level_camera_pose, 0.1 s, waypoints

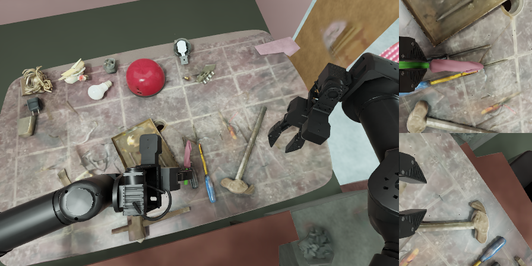R 254 655 197, -13 95 -30, -92 0 39, 42. L -48 684 111, 31 92 23, 95 -31 -5, 10. Camera 774, 0 94 34, 100 0 0
R563664299487595470408500539042 L488671278531592523595469495010

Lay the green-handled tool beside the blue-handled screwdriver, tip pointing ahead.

R564664299487595470408500539043 L493671279531592522595469497000
